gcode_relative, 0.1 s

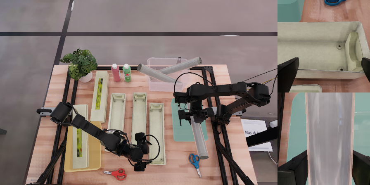R -35 -300 75, -48 -16 -86, -4 99 -17, 43. L -193 -43 74, -2 -76 -65, -100 2 0, 80. Camera -301 16 1025, 43 0 -90, 0 -100 0

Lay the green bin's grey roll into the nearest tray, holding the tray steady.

T1 G91 G1 X-2.3 Y9.6 Z6.8 A-0.6 B-1.4 C0.4 S0.0
